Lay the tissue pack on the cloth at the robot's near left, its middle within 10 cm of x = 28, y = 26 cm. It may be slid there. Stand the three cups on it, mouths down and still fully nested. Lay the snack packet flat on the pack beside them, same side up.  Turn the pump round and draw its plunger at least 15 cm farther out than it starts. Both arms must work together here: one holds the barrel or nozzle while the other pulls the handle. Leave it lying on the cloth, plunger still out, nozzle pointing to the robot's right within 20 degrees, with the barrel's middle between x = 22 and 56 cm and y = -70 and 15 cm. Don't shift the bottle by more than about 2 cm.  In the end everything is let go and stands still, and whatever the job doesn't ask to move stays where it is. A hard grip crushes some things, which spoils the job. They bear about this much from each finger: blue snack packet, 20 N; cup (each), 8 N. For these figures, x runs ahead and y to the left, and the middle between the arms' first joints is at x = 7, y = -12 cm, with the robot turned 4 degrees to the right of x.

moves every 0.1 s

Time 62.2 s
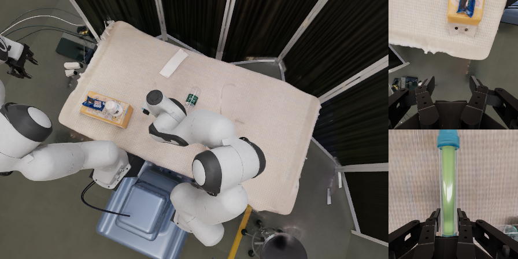C578 R459788323500600499543501590026e524654255 L312731366500600500479500402060e378639270

R499500502
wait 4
R500494501
R500489501500502500490
R504474499500508500490 L509502498500500500490
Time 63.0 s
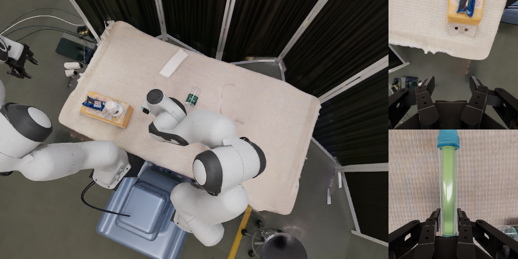C578 R458787323498600499545501590026e524654254 L312731366500600500479500402059e378639270

R508461496500514499490 L517503496500500500490
R521465491500523497490 L540506491500500500492
R532476485500530495490 L560509486
R540490478499535493490 L577511481501500501500
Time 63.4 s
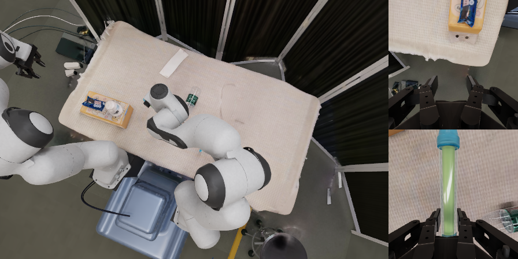C578 R461776324494600499563504577026e525650245 L323732366501600498478499403050e380639266

R541498475499538493490 L585512477
R540500475499540493490 L588513475
R538501476500540494490 L587513475503501502500
R536501477500541495490 L585514476503501502500
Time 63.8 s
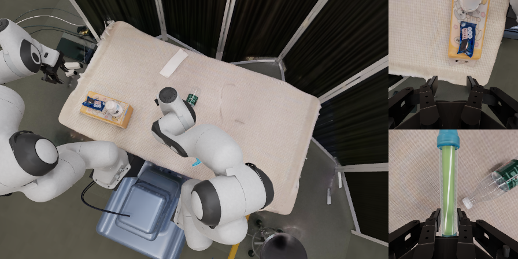C578 R473773319497600500588503548026e524645235 L349736360502600497476497403050e383640252

R535502478500541496490 L584515477504500503500
R533502478499541497490 L584516478504500502500
R532501479499540498490 L585516478504500502500
R531500478499540498490 L585516477504500501500
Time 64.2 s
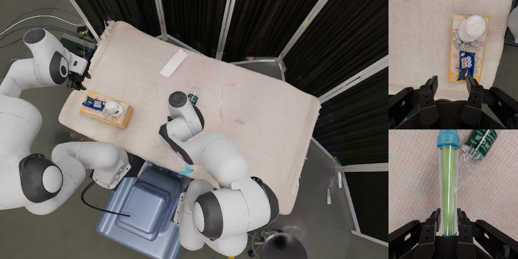C578 R483772315498600500600502508026e526644226 L374740354500600497474497403050e385643241

R530498477500540498490 L584516477504499500500
R530497476499540498490 L583517476504499500500
R530497475499540498490 L581518475504499500500
R530497475499540499490 L580518473504499500500
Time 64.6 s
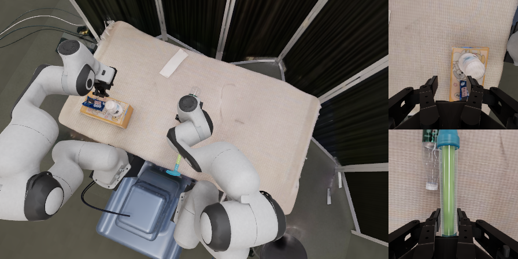C578 R493771311498600501595502468026e529644218 L400744347499600497473497404050e384645235

R530497475499539498490 L579519472503499500500
R532498474498539498490 L579519471503499499500
R532499474498538498490 L578519471503500499500
R535503473498538498490 L577520470503500499500
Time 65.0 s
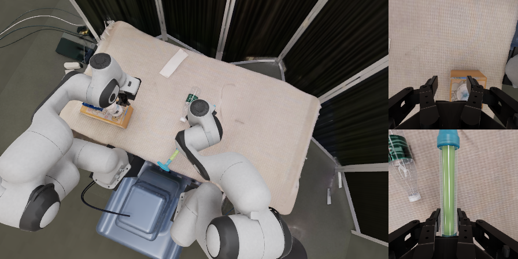C578 R503770307498600501575502434026e533645210 L424749337500600498472498404050e382646233

R537505472498537498490 L577521469
R540510470498536498490 L577523468
R542512469498535498490 L578525467
R545516467498533498490 L578526466500500500500
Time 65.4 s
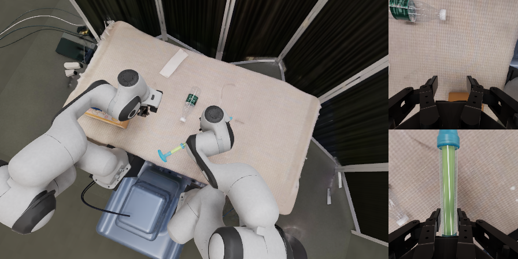C578 R516771301498600501547501412026e534646201 L446754327499600501471500404050e382645236

R547519467499532498490 L580525465
R550524467499531498490 L582524465
R551528467500531499490 L584524464
R554532467500530499490e496498498 L585525463498499498500
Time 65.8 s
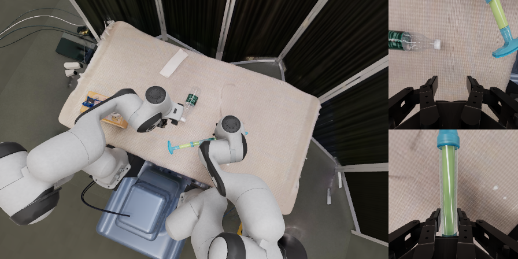C578 R533776292498600501517501401026e533647195 L467760315498600502470502405050e389642245

R557536466499529499490e494495510 L586526461
R559538466498528498490 L586526461497500499500
R560538466497528497490 L585527462
R558535469497525496490 L580525466
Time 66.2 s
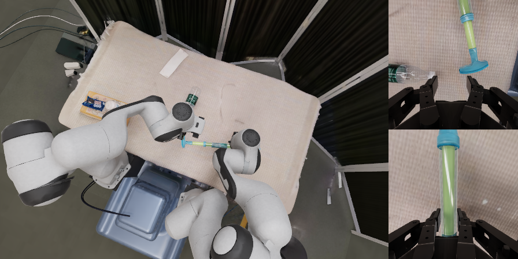C578 R550786283496600503488503401026e533646197 L489766303498600503468502405050e399640259

R555531473496523495490e493491547 L575524469497499498500
R541523481496518495490 L560520479497499498500
R530516488496513495490 L546517486497499498500
R516509495496508496490 L530512493497498498500
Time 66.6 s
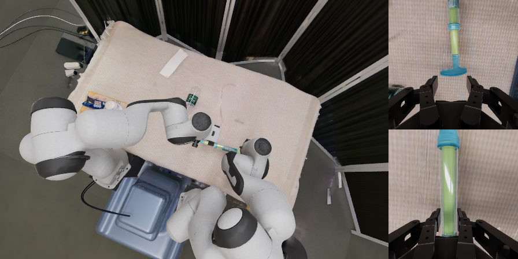C578 R562792277497600503472502404026e533646204 L504770296498600502468501405050e409641273

R508505498497505497490 L520509496498498498500
R503503499497503497490 L513506498
R501502499497503497490 L509504499
R500502498497502497490 L508503499
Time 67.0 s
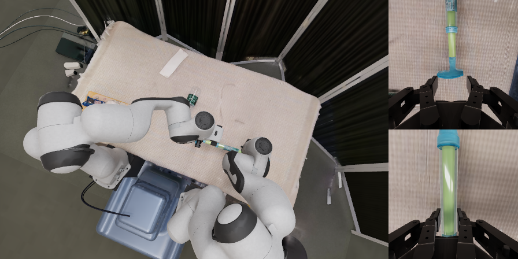C578 R564793277498600502470501405026e533645206 L506771295499600500468500405050e411642277

R500502498498502498490 L508503499
R501501498498502498490 L506503499
R501501498 L505503498
R500501498 L503502498
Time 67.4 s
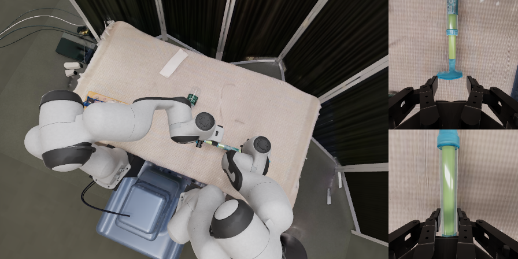C578 R564793277500600500469500405026e532645209 L508772295500600500469500405050e412642278

R499501498
R498501499
R498501499
R497501500 L499499502
R497501500 L499499502
